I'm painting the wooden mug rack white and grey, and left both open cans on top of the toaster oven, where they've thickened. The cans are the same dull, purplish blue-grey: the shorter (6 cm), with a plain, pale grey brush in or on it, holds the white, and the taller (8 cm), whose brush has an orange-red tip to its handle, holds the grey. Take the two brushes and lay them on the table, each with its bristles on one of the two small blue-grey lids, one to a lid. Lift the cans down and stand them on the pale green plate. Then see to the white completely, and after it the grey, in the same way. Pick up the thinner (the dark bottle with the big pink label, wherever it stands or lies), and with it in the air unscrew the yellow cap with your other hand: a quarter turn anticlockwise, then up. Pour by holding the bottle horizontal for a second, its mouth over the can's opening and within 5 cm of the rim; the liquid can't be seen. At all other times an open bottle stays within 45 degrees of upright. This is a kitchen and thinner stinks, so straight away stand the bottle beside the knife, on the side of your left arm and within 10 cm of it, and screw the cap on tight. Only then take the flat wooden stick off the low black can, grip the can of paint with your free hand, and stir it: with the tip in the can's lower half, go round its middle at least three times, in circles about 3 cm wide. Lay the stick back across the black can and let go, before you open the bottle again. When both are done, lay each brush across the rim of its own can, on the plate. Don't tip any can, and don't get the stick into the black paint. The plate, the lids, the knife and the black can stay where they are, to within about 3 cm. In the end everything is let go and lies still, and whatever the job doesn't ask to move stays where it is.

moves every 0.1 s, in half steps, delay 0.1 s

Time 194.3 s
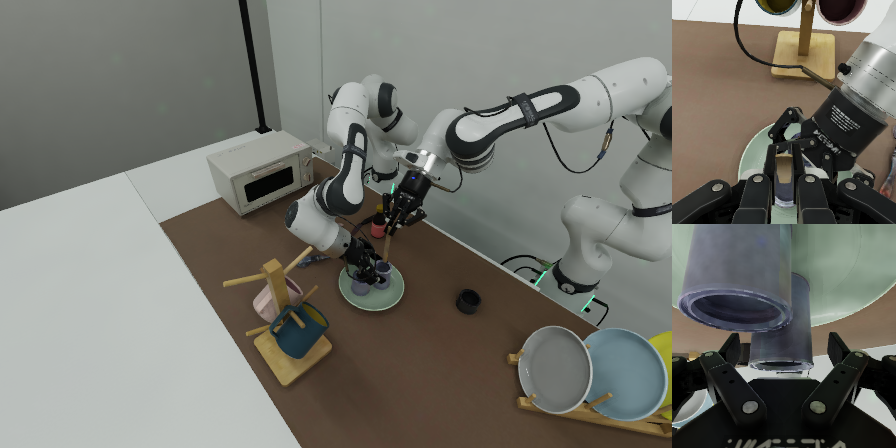C541 R540681403574567500500500600074e526589507 L538639400453570446426502567014e680559416

R501502496500500500460 L502568504
R500502497503500500460 L503590502
R500502497503500500460 L504604501
R500504497503500500460 L504600501
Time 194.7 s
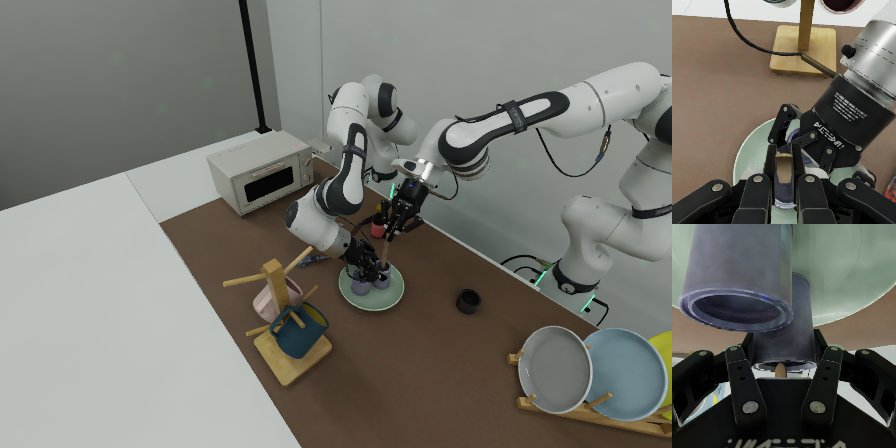C541 R540681403574567500500500600056e526589507 L537647401452569446426502567014e677559413

R500506497 L504590501
R500506497 L504560488
R500504497 L505532476
R500504497 L523510472
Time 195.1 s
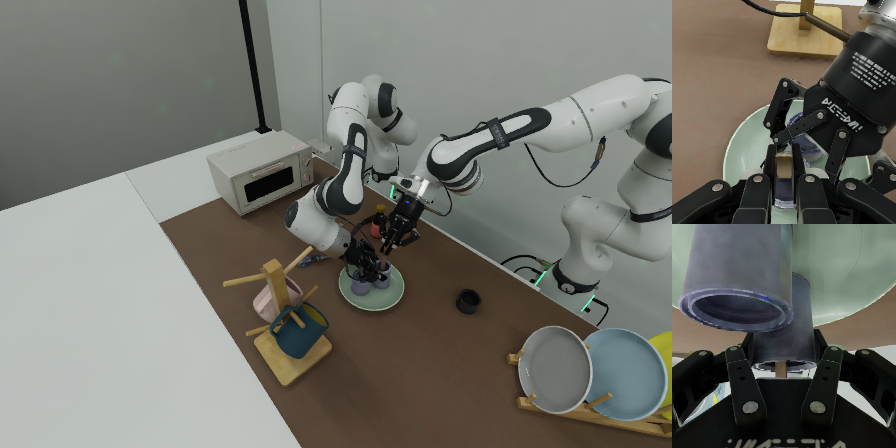C541 R540681403574567500500500600056e526589507 L537659400453570447426502567014e671561408

R500504497 L539498474
R500504497 L544500494
R500504497 L549500511
R501504498 L533500529
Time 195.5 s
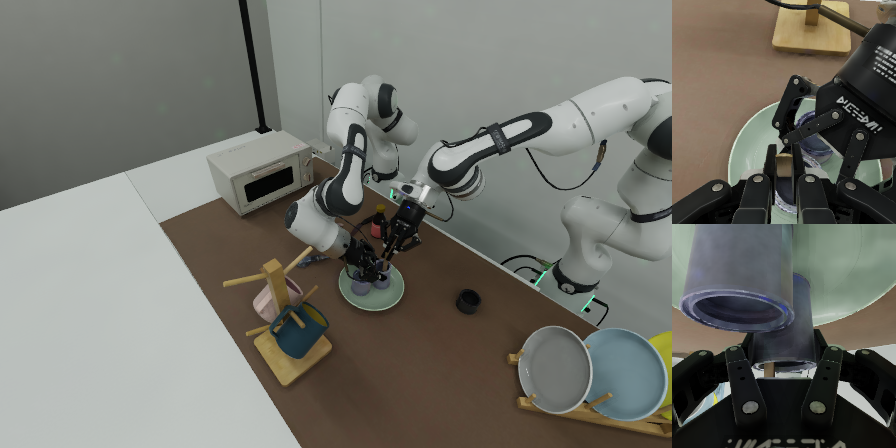C541 R540681403574567501499499600056e526589506 L539661398453571447426501567014e671561407

R501504498 L517502542
R501506498 L493502544
R501504498 L475504541
R501504498 L457504526
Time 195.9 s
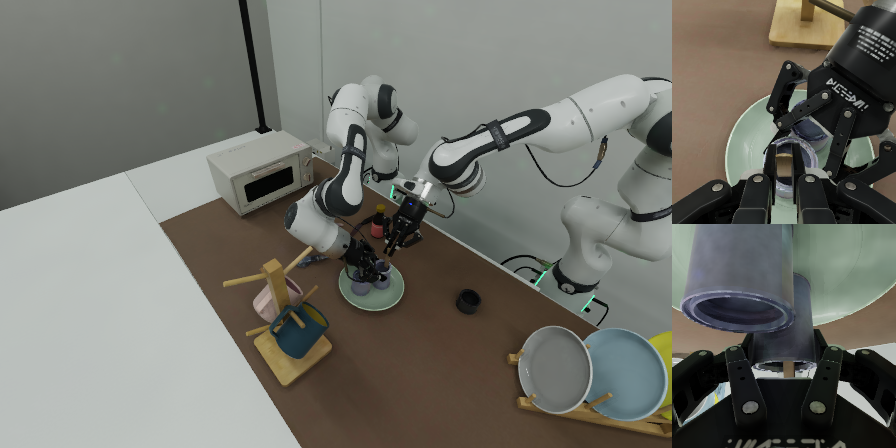C541 R540681403574567501500499600056e525590506 L540660403452570446426502568014e671561408

R500504500 L448510514
R500504500 L457512491
R500504500 L470510476
R500504500 L495504466
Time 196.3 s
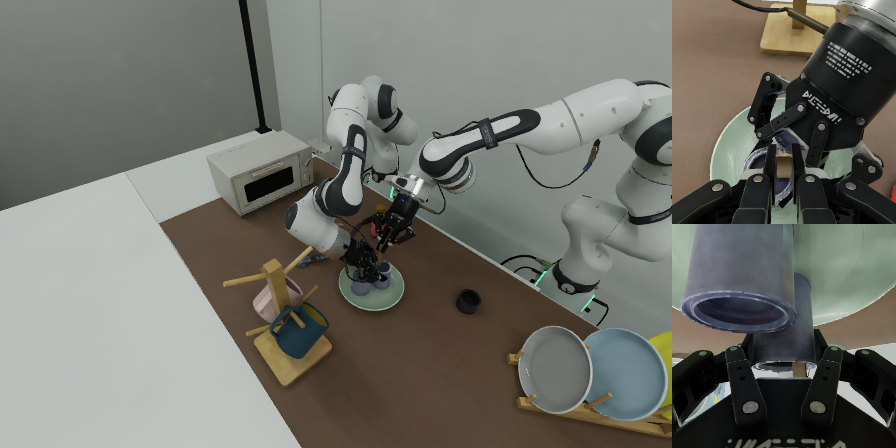C541 R540681403574567501500499600056e525590506 L534660404453569445425501567014e666562405

R500504500 L515494459
R500504500 L537490463
R500504500 L557488465
R500504500 L570490481
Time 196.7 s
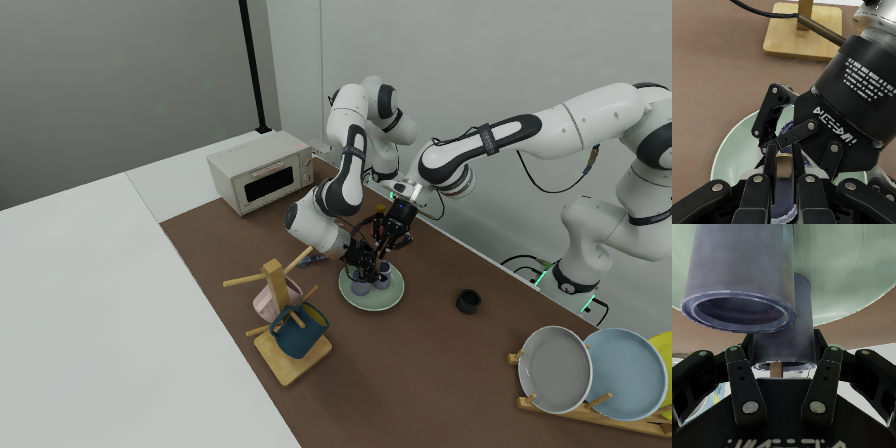C541 R540681403574567501500499600056e525590506 L533661399453570447425500566014e666563403

R500504500 L577490496
R500504500 L564494517
R500504500 L548498530
R500504500 L520504541
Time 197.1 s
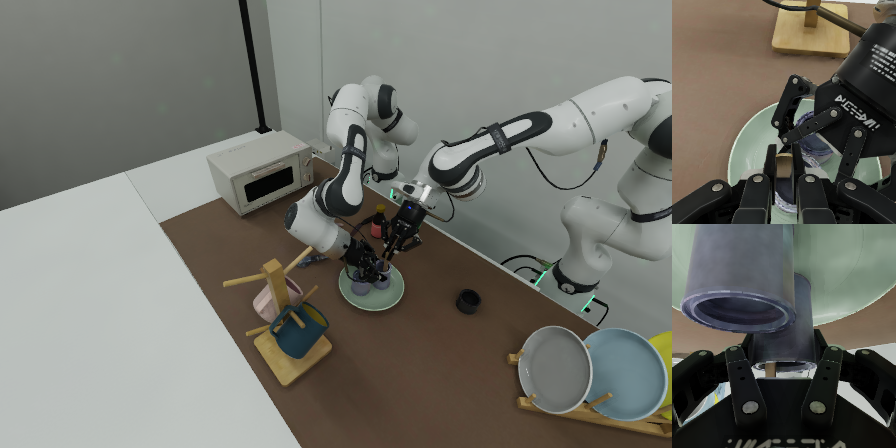C541 R540681403574567501500499600056e525590506 L539660398452570447426501568014e671561407

R500504500 L497508549
R500504500 L478510538
R500504500 L458510531
R500504500 L452510512
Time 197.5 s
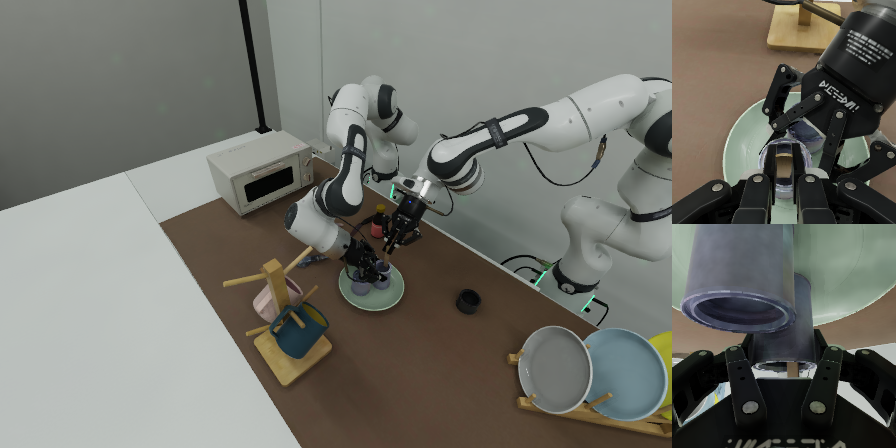C541 R540681403574567501500499600056e525590506 L539660404452568445426502567014e670561408

R500504500 L452512495
R500504500 L473510476
R500504500 L493504465
R500504500 L518496461
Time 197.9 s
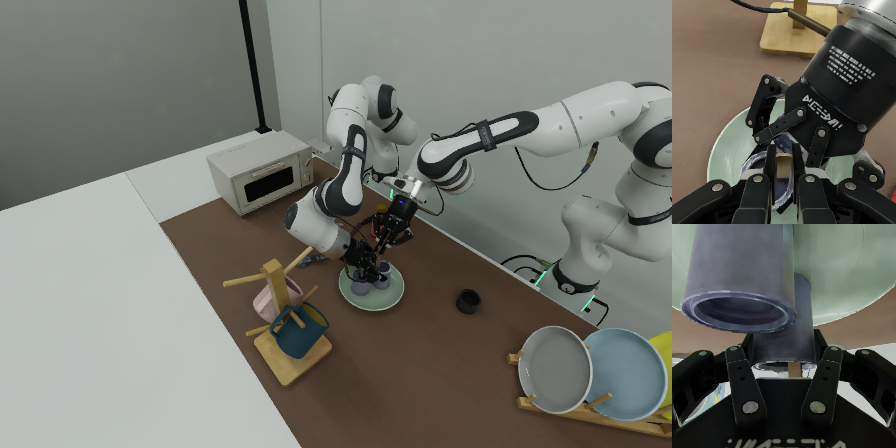C541 R540681403574567501500499600056e525590506 L533660402453570446425501566014e665563404

R500504500 L538490461
R500504500 L557490469
R500504500 L574490477
R500504500 L574492499
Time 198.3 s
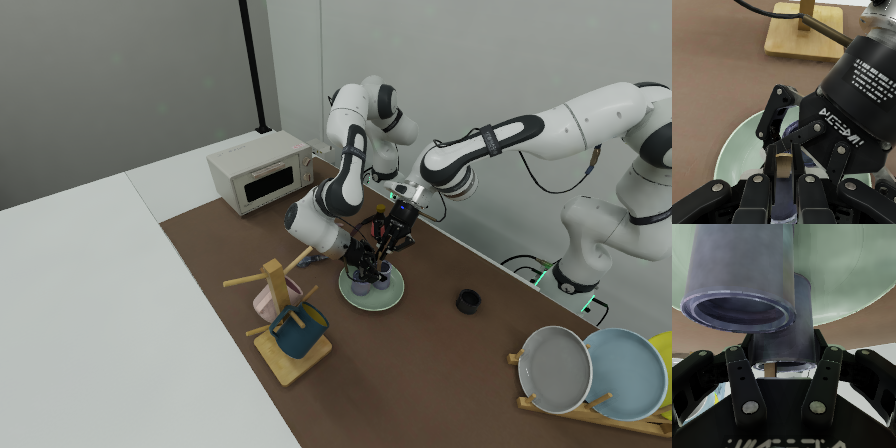C541 R540681403574567501500499600056e525590506 L534661398452570447426500567014e667562404

R500504500 L568492515
R500504500 L542496530
R500504500 L521502542
R500504500 L494508545
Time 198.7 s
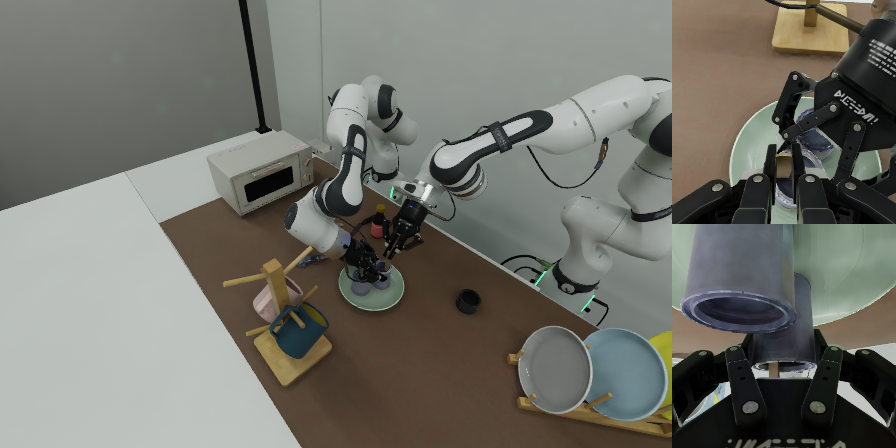C541 R540681403574567501500499600056e525590506 L540660400452569447427501568014e672560408

R500504500 L477510542
R500504500 L460510528
R500504500 L448512514
R500504500 L457512491
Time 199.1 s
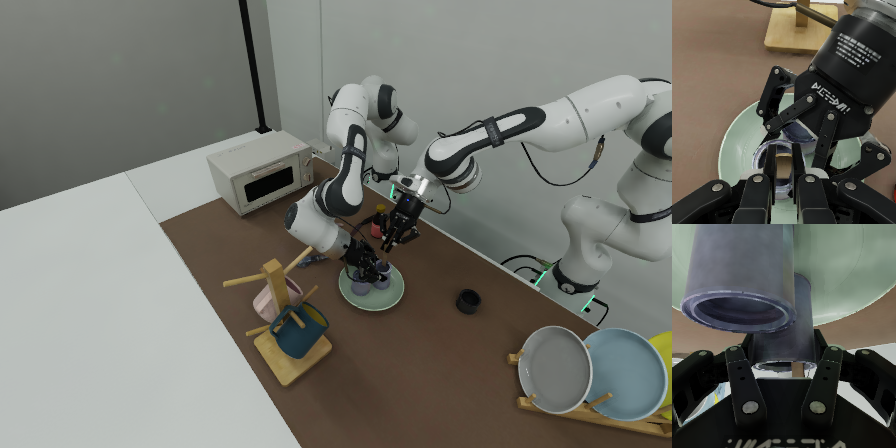C541 R540681403574567501500499600056e525590506 L537659405452568445426502567014e669561407

R500504500 L470510476
R500504500 L496504465
R500504500 L518494458
R500504500 L539490464
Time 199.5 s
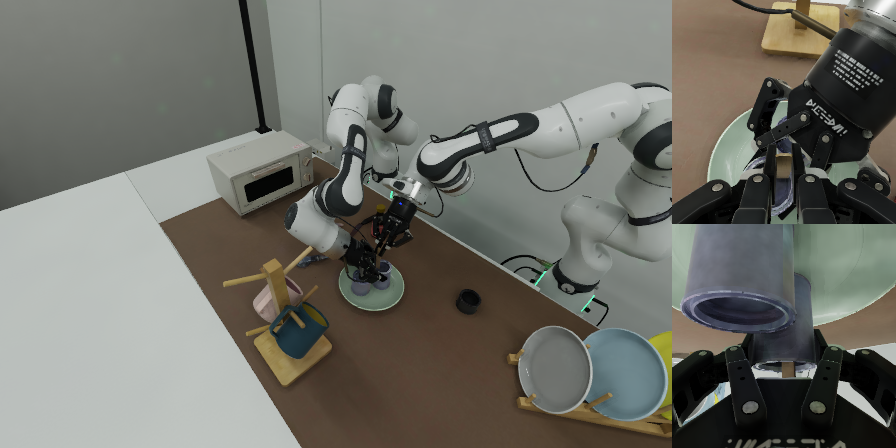C541 R540681403574567501500499600056e525590506 L533660401453570446425501566014e665563403

R500504500 L559488466
R500504500 L573492481
R500504500 L580492496
R500504500 L563494516
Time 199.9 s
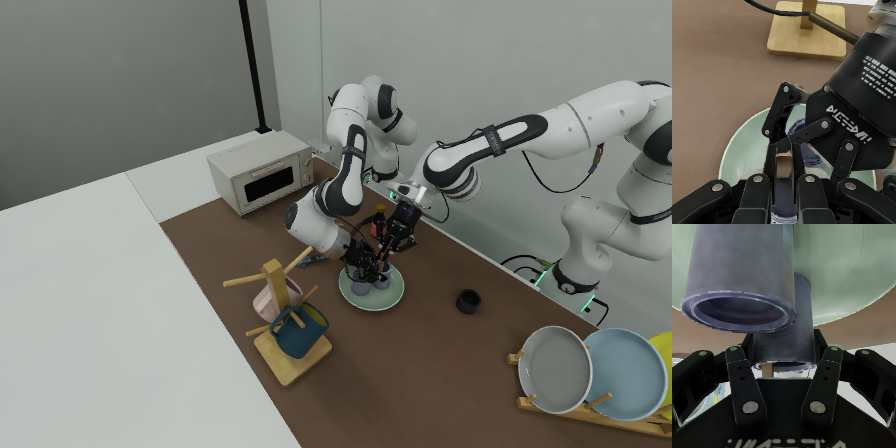C541 R540681403574567501500499600056e525590506 L536661398452570447426500567014e668562405

R500504500 L545498530
R500504500 L518502540
R500504500 L496508546
R500504500 L478510538
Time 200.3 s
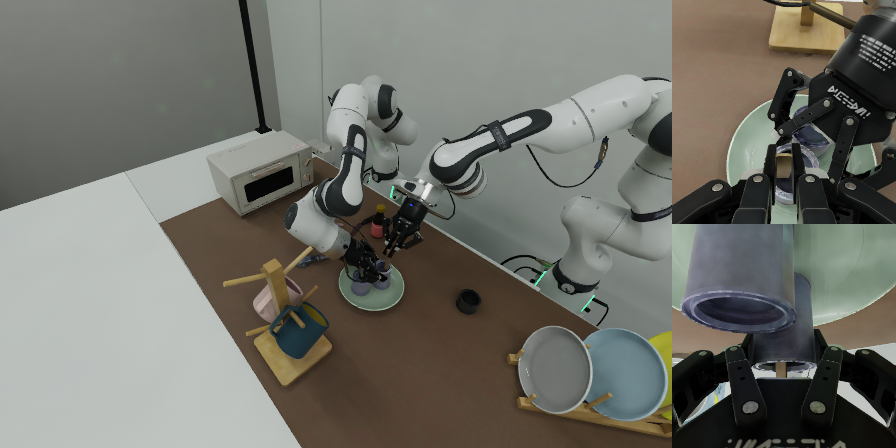C541 R540681403574567501500499600056e525590506 L540660401451569446427501568014e671560408

R500504500 L458510531
R500504500 L452510512
R500504500 L454512496
R500504500 L473510476
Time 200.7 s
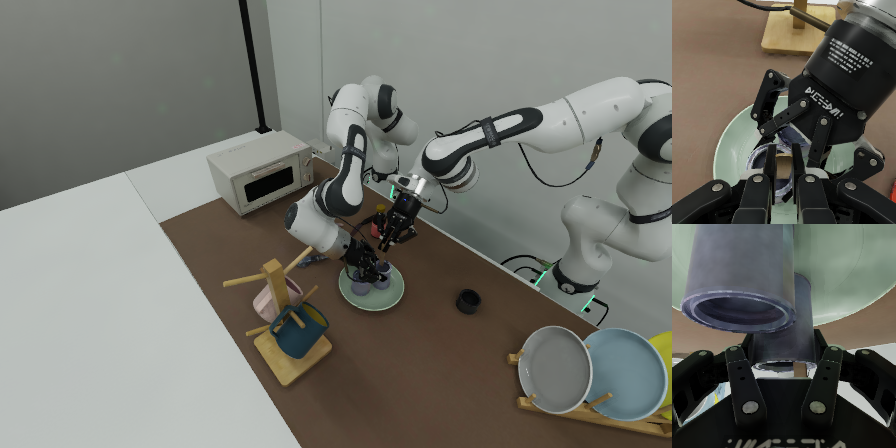C541 R540681403574567501500499600056e525590506 L535659404452569445426502567014e668562406

R500504500 L494504464
R500504500 L518496461
R500504500 L538490461
R500504500 L539494486
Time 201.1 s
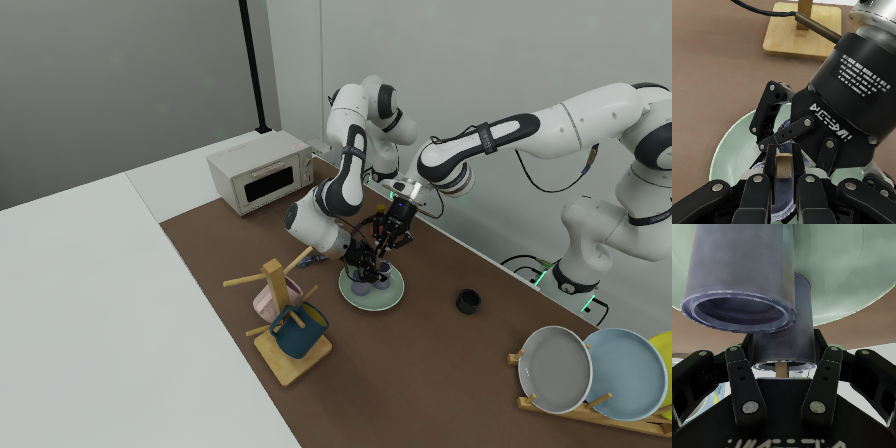C541 R540681403574567501500499600056e525590506 L533660400453570446425500566014e665563403

R500504500 L539500514
R500504500 L536498521
R500504500 L529498521
R500504500 L526498512
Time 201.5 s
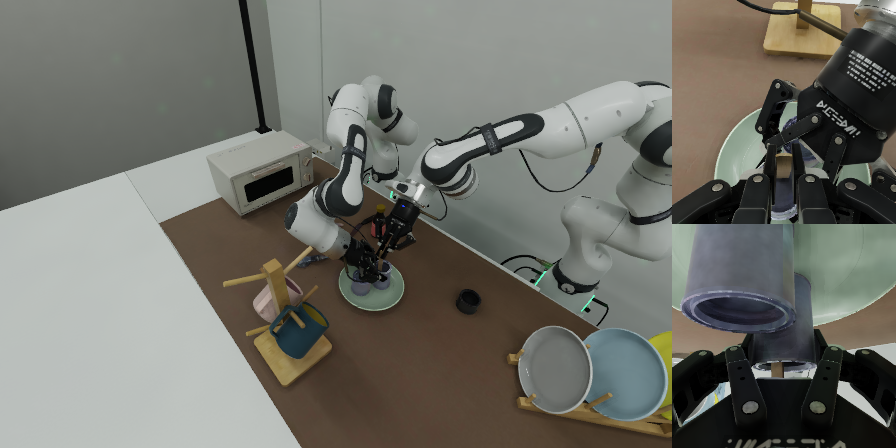C541 R540681403574567501500499600056e525590506 L535661400452570447426501568014e667562404

R500504500 L526496504
R500504500 L525496503
R500504500 L525496503
R500504500 L523496502
R500504500 L518494503
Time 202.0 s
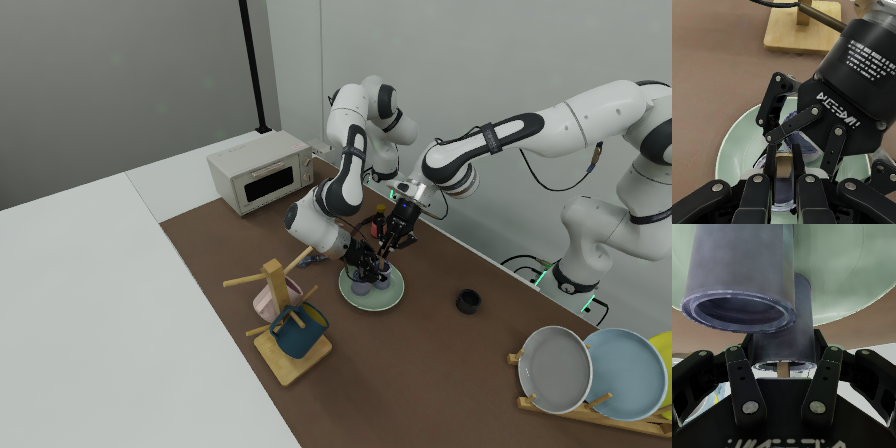C541 R540681403574567501500499600056e525590506 L536661401453570447426501567014e668562405

R500504500 L510494500
R500504500 L504496498
R500504500
R500504500 L496504499
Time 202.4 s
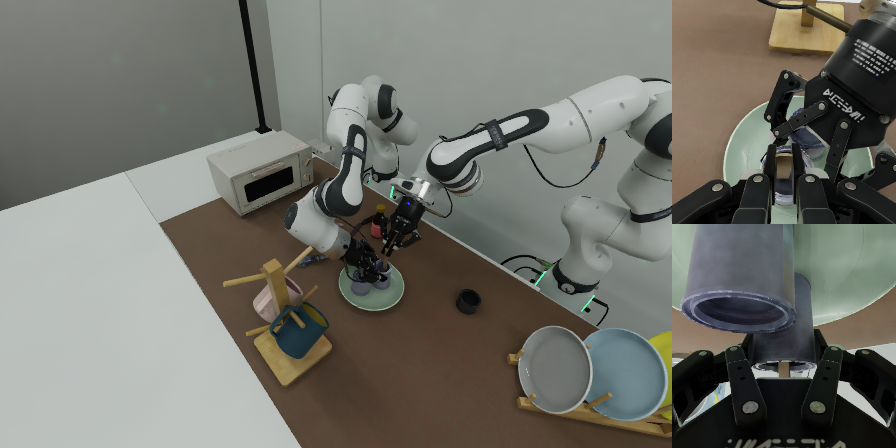C541 R540681403574567501500499600056e525590506 L538660401452569446426501567014e670561408

R500504500 L494506501
R500504500 L495506504
R500504500 L495506504
R500504500 L495506504
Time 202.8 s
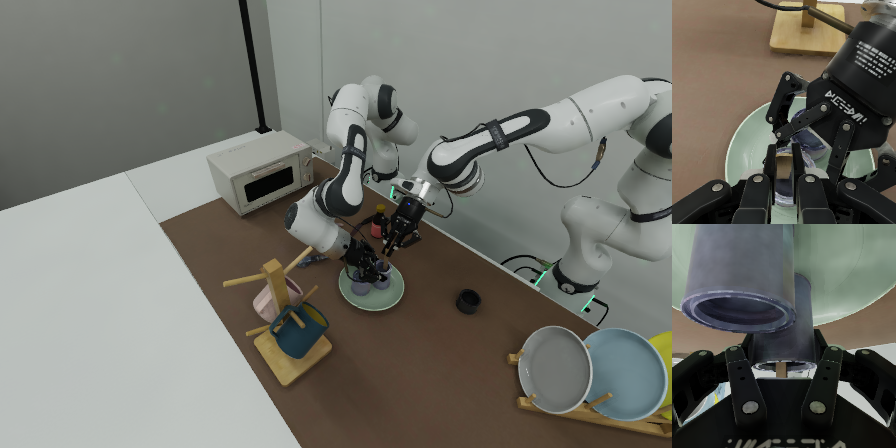C541 R540681403574567501500499600056e525590506 L538660401452569446426502567014e671561408

R500504500 L495506504
R500504500 L495506504
R500504500 L495506504
R500504500 L495506504
R500504500 L494504501
R500504500 L494500501
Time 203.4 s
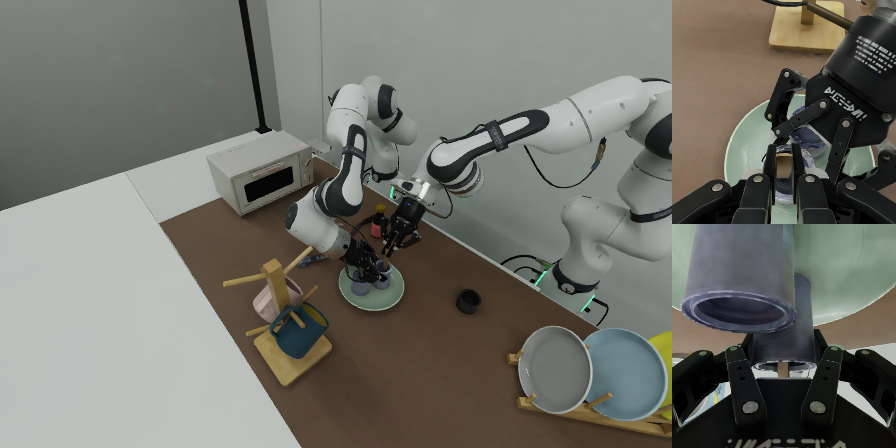C541 R540681403574567501500499600056e525590506 L539660401453570446426502567014e670561407

R500504500 L494498501
R500504500 L496496499
R500504500
R500504500
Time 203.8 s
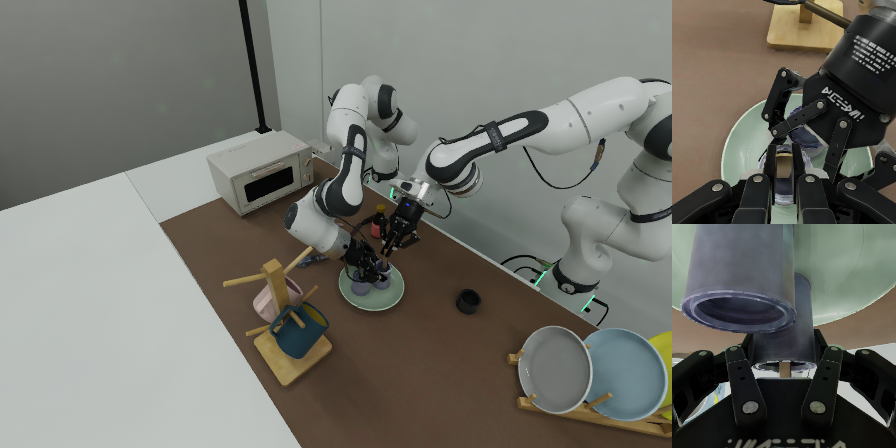C541 R540681403574567501500499600056e525590506 L538661401453570447426501567014e670561407

R500504500
R500504500
R500504500
R500504500499500502526 L501478498
R500504500499500502526 L501456498
R500504500499500502526 L503424500
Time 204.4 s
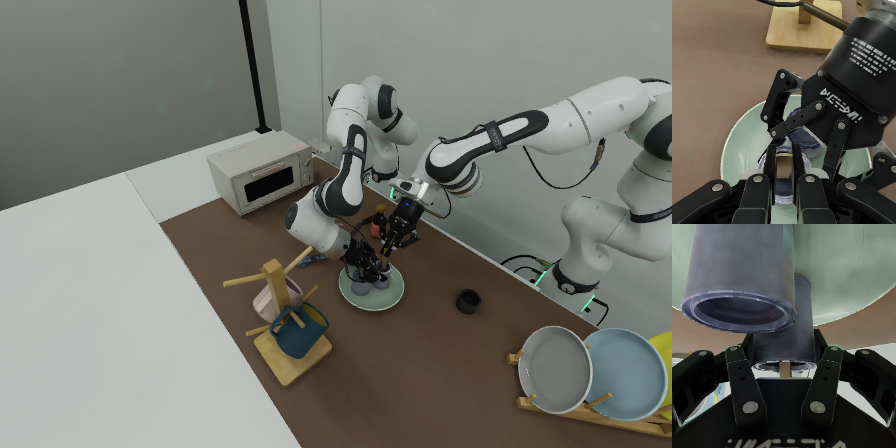C541 R540681403574567501500499600059e525590506 L537660401453571447426501568014e670561407

R499502502499498502520 L505396496
R495494504499498502507 L510376493495498504490
R491486506 L515368489494498505490
R491484506 L548412471512492497490
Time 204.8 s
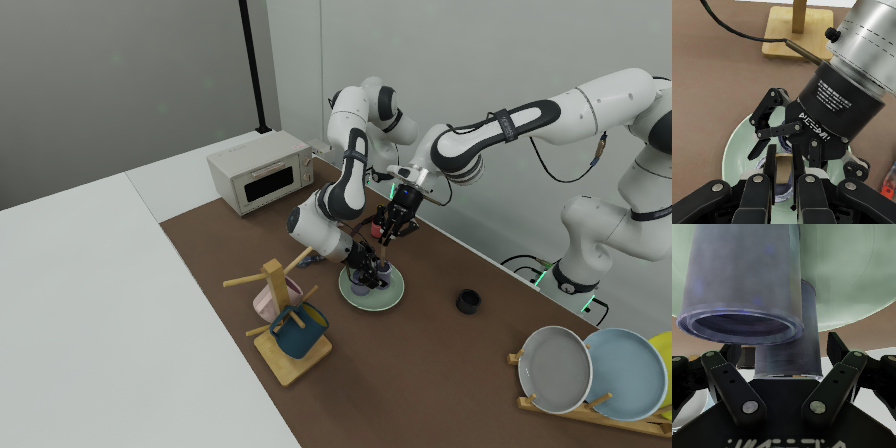C541 R541684402574567501500499600082e526591505 L536649403454573449427501568014e674560411

R491486509 L579460456532486483490
R487470511 L613518436555480471490
R485454511 L635558422573478464490
R477422511 L650586418582474458490
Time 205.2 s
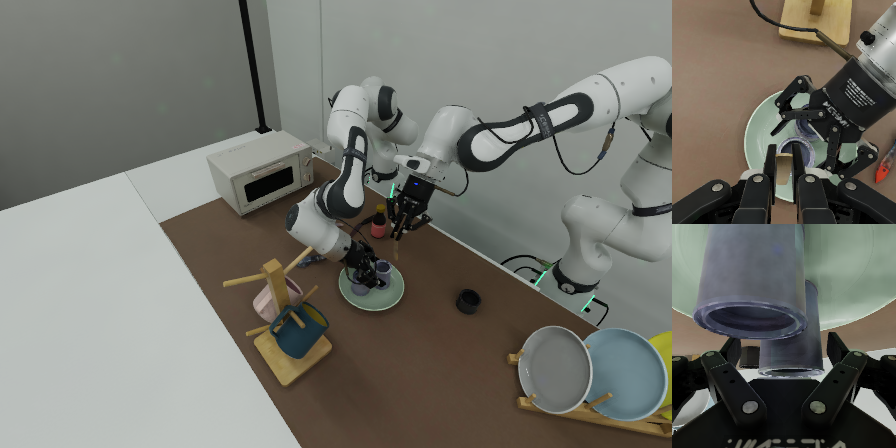C541 R540682401573568500500500600082e525591505 L545643398466586463423496563014e682558416

R470400511 L656596420586472456490
R467390511 L655598429587472454490
R466388510 L649596437590472454490
R474408508 L641596441590472454490
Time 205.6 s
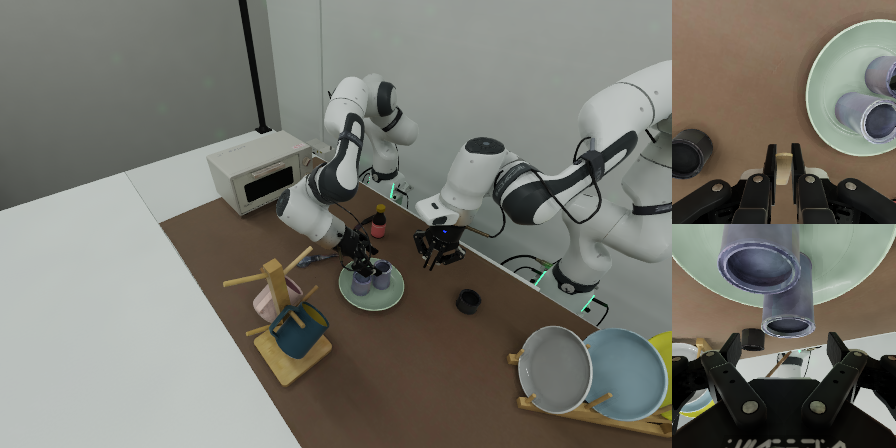C541 R535669402574568500499501600082e525588508 L568657385492600504413491549014e684558411

R481428506 L632598440591472452490
R492460504 L611588442583474456490
R499484504506502499500 L591578445577476462490
R504496505507502497500 L560558457559482469490
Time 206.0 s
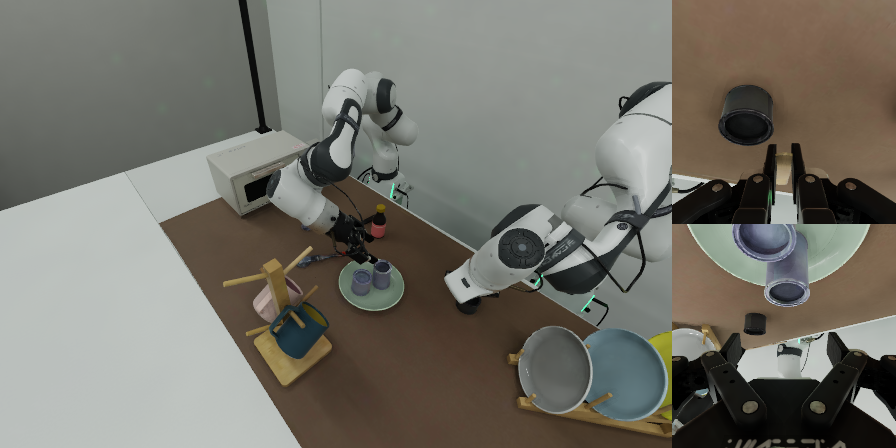C541 R531658402573568500499502600082e525586509 L591671376512588547406494534014e677560399

R505500506507502497500 L542542469546486477490
R505500506 L517520483528490485490
R504500505 L505502494515492493490
R502502504 L498490499505494496490
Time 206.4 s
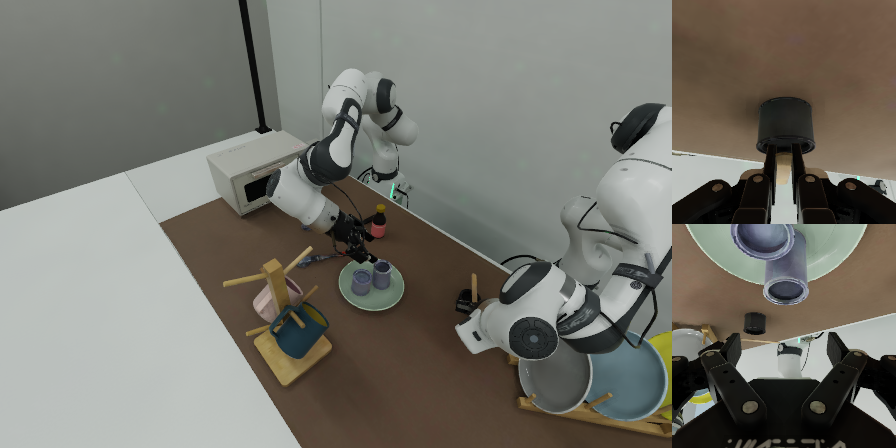C541 R531657402573568500499500600082e525586509 L598679371518573566404498528014e668565386

L502484501
L502486501
L503488502
L504490501
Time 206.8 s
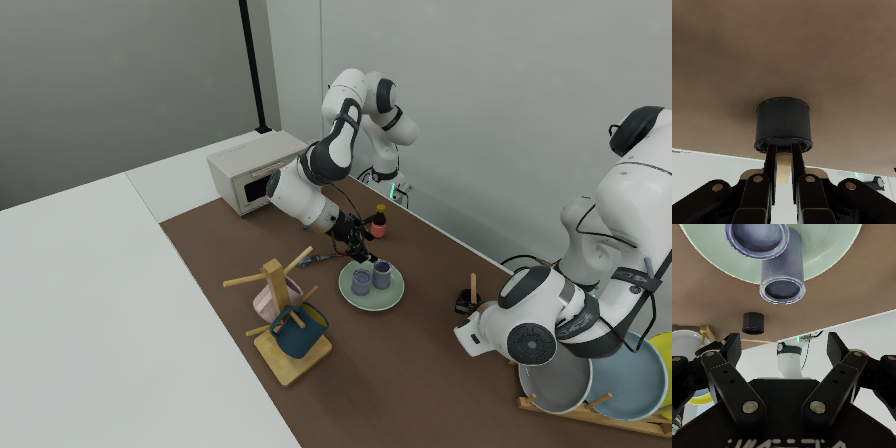C541 R532657403574568501500499600082e525586509 L597679371518572567404498528014e667566385

L504492501
L506494499
L504496501
L503498502
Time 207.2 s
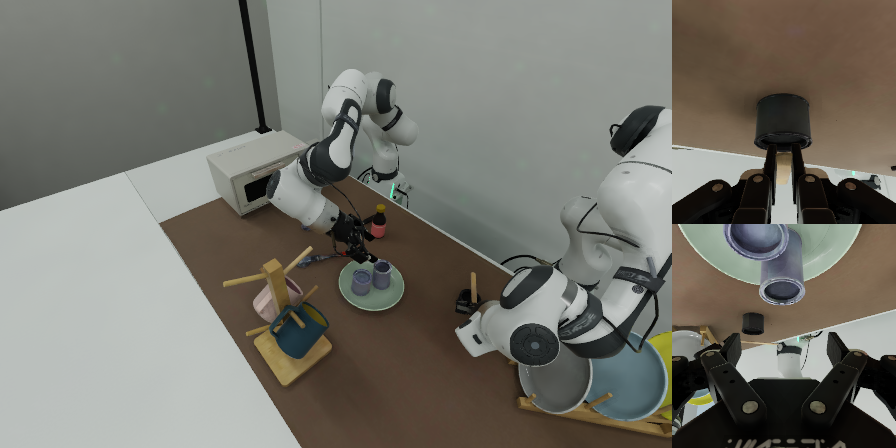C541 R532658403574567501500498600082e525586509 L598678371517572568403499526014e668566385

L504500505
L504502505
L504504505
L502504504
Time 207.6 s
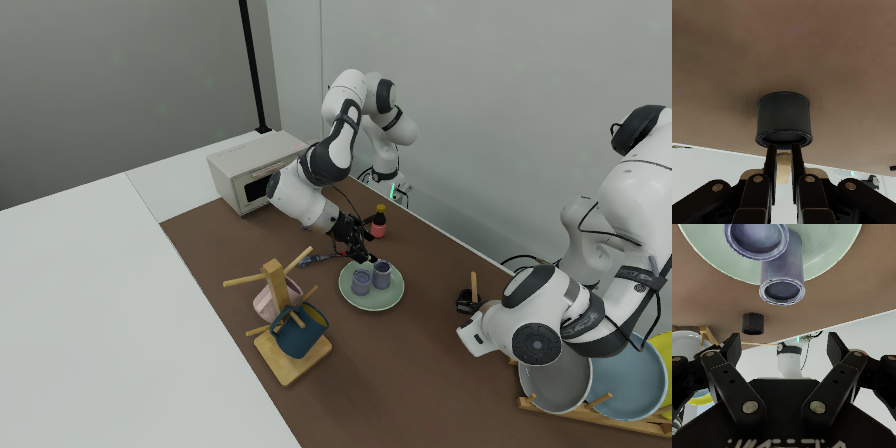C541 R532658403574567501500498600082e525587509 L598677371517572568403499525014e668565385

hold
hold
hold
hold
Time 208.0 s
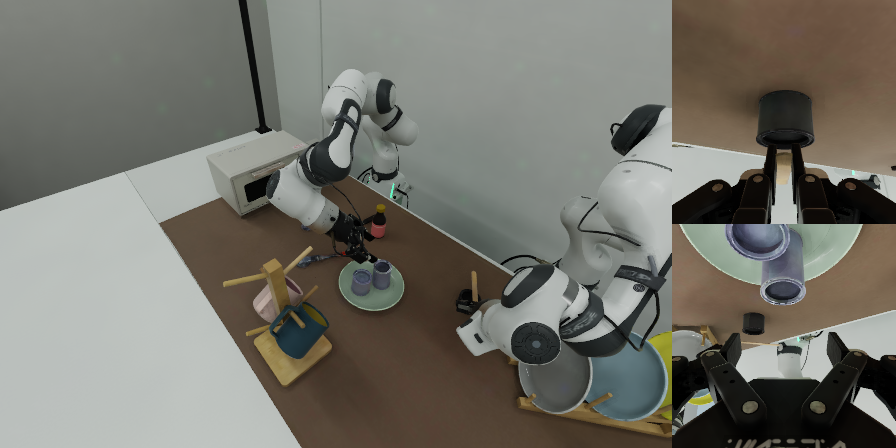C541 R531658403574567501500499600082e525587509 L598677371518571568403499526014e668565385

L498502496
L497516498499498502490
L497532498496496502490
L497538498496496502490
L497538500
L497532500
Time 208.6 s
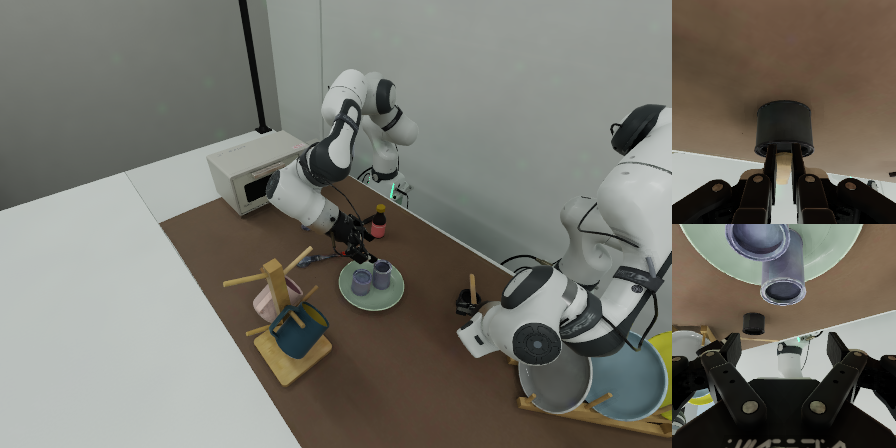C541 R531658403574567501500499600082e525587509 L598680371516573567403499524014e668565385

L496530499
L494522498
L494518498
L492516497
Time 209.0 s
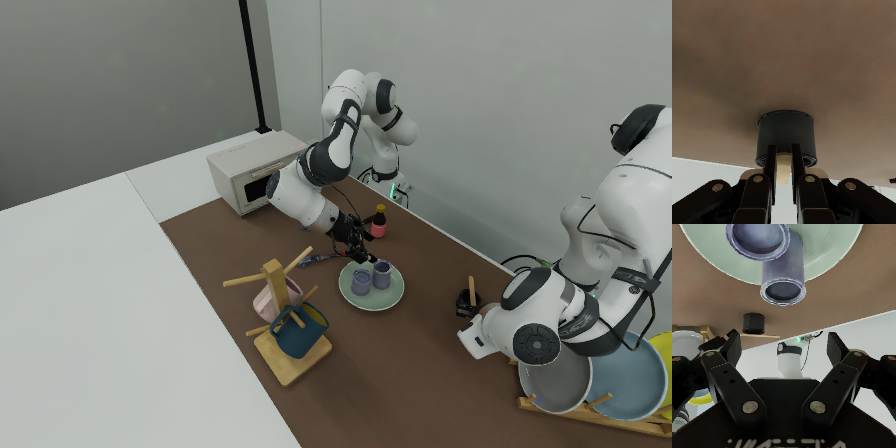C541 R531658403574567501500499600082e525587509 L599683372515573566403499523014e668565385

L492514497
L492514497
L492514497
L492512497
L492510497
L492506497
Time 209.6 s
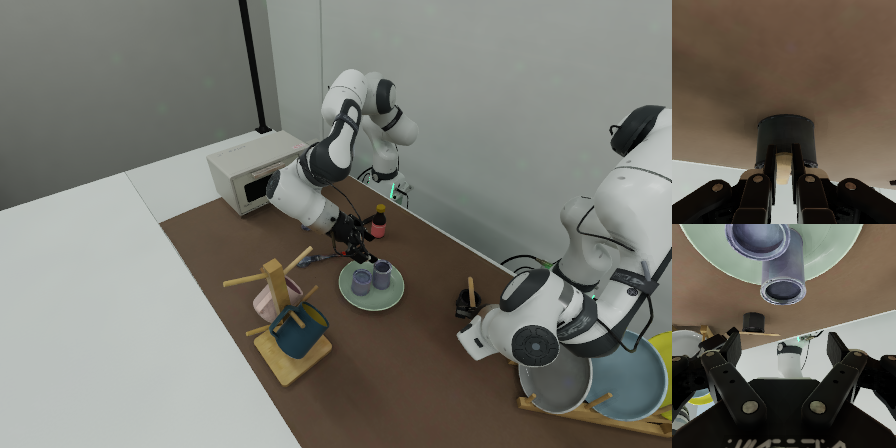C541 R532658403574567501500499600082e525587509 L599684372515573566403500523014e668566385

L492500497
L495498496
L497498498
hold
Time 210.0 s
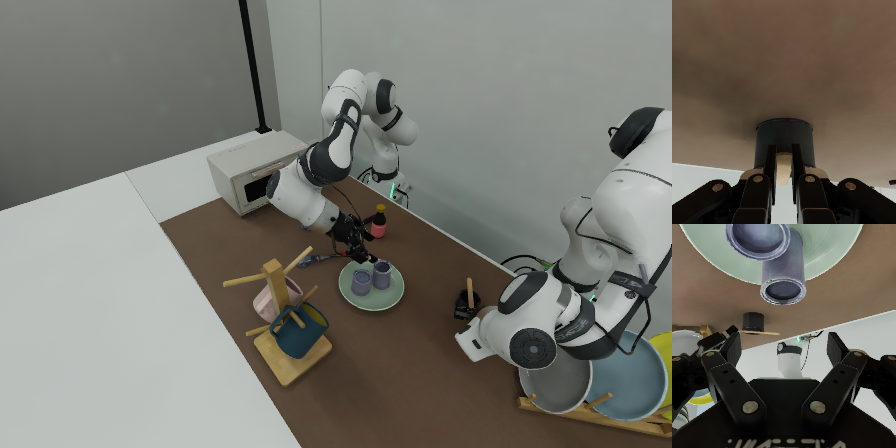C541 R532658403574567501500499600082e525587509 L598685371515573567403499523014e667566384

hold
hold
L503498502
L503498502
L503498502
L503498502
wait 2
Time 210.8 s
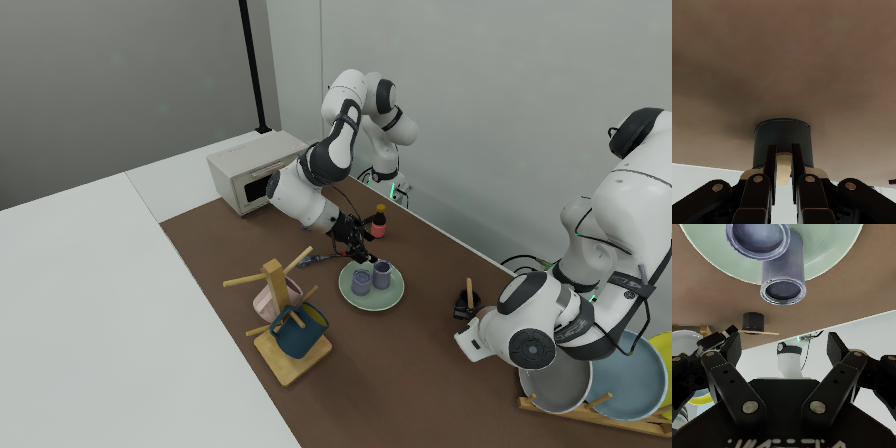C541 R532658403574567501500499600082e525587509 L597685371515573567403498524014e667566384

hold
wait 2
L502500497497500500526
L502500497497500500526
L502500497497500500526
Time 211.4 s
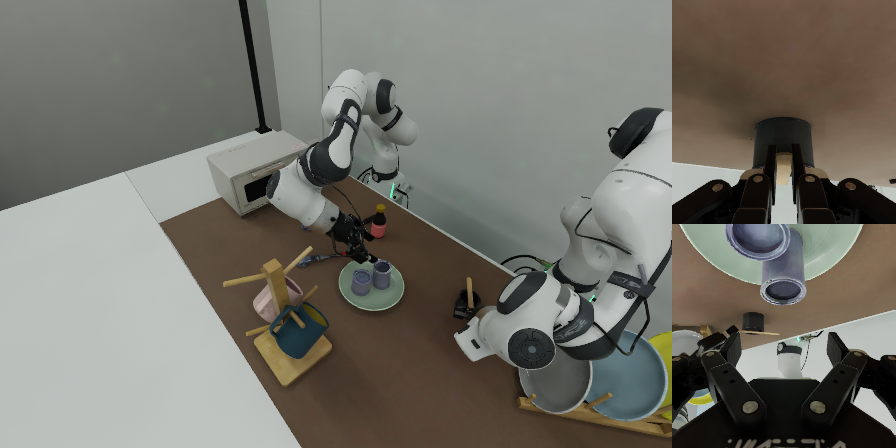C541 R532658403574567501500499600082e525587509 L598685371515573567403499524019e667566384

L502500497497500500515
hold
hold
hold
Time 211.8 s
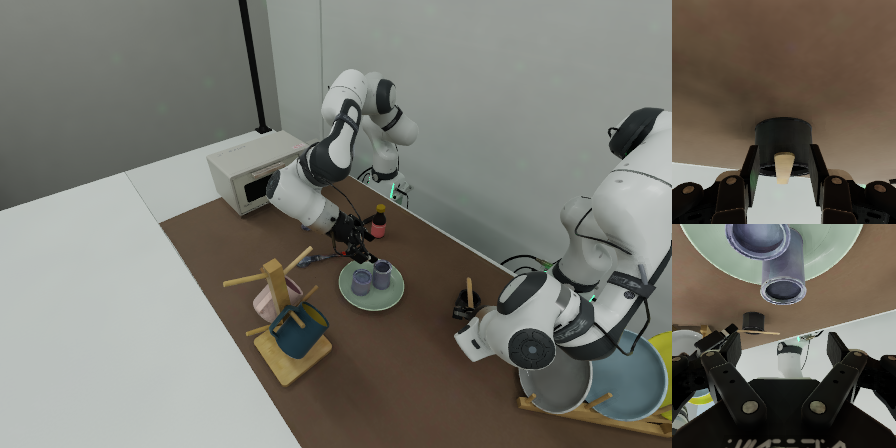C541 R532658402574567501500499600082e525587509 L598685371515573567403499524040e667566384

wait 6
L504502501
R492506519498498506500 L502486487
R483514534499498512500 L498470472
R465528569498498523500 L506436475489508505500
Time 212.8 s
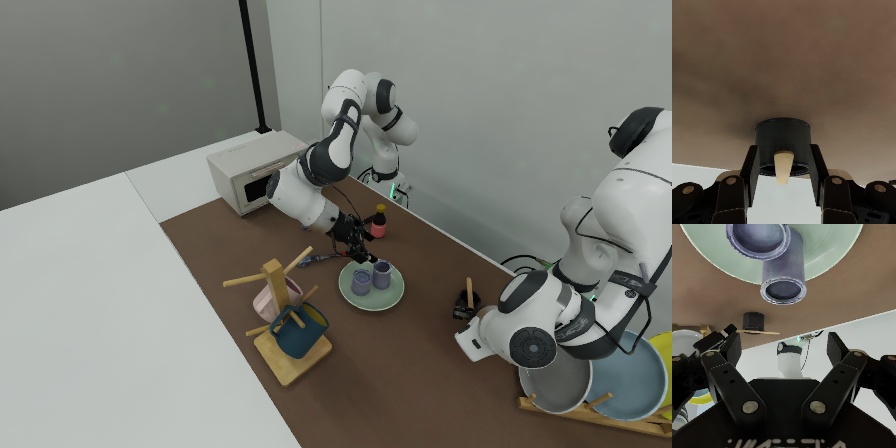C541 R531658403574567501500499600082e525586510 L597684370515574566403498524040e667566385

R452540601499498536500 L514404483479518509500
R435552638499498549500 L538372520460532521500
R428556668498498558500 L556352553445544529500
R424558687499498563500 L576344582434552534500
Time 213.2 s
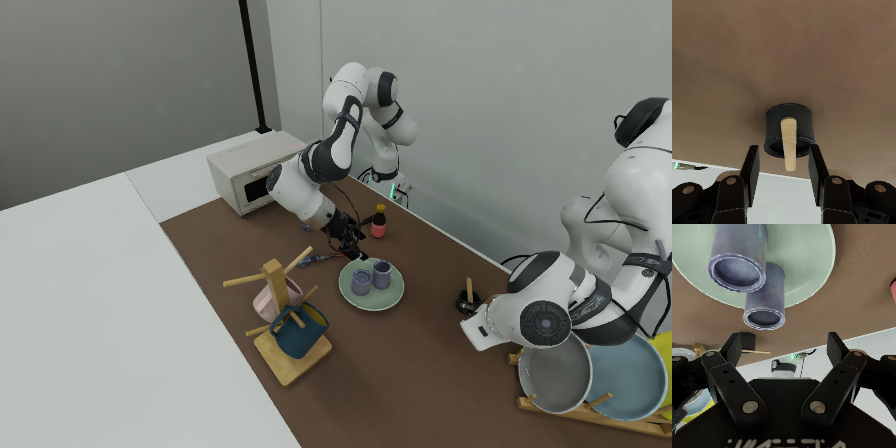C541 R524664411565576501499499600082e527580515 L598673367516582555406496533040e675562393

R426558698499498563500 L588350593426554538500
R427560704499498563500 L590370584429548537500
R428560702499496563500 L585392571435544535500
R428560699497496562500 L569426548448534527500
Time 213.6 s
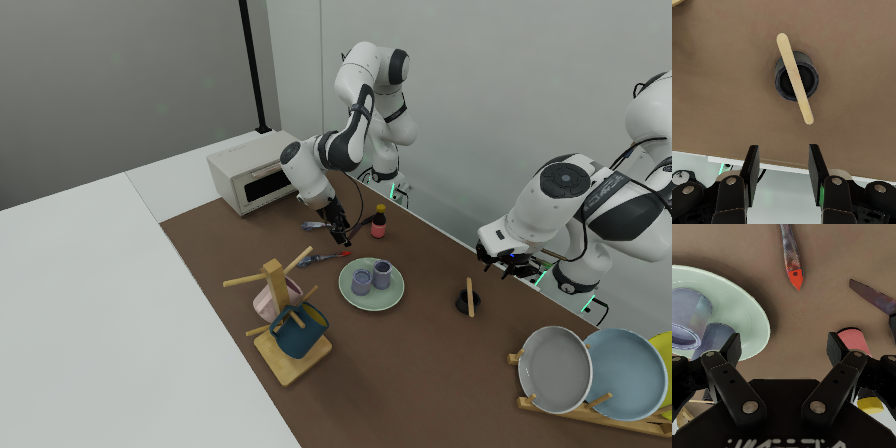C541 R512673433542591501500499600082e537567529 L607649380510597521419495558040e702558421

R430556693496494561500 L551450529462526519500
R438548675495494555500 L529480511476516510500
R445538658497494549500 L512498501488508503500
R460524624496494539500 L501510496496504499500
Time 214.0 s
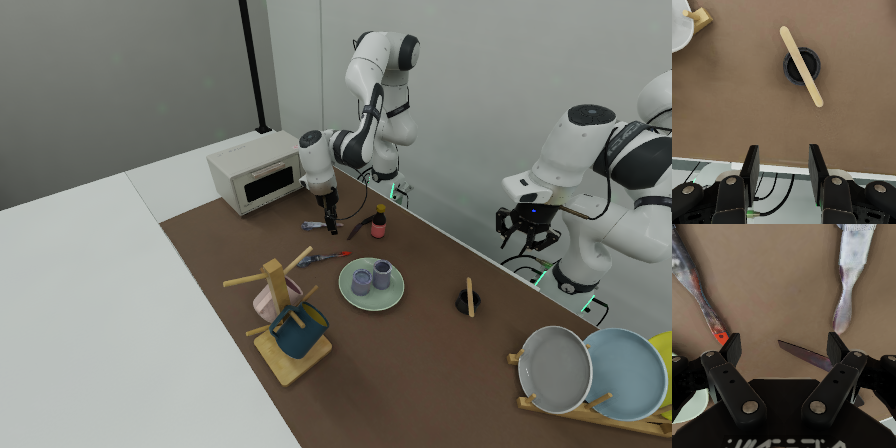C541 R501682456517599501499499600082e546559542 L615639386500600501427499568040e723566437

R469514598497494532500 L496512495
R482502566498496523500 L496510495
R490496542498498516500 L495508496
R495492528498498513500 L494506495
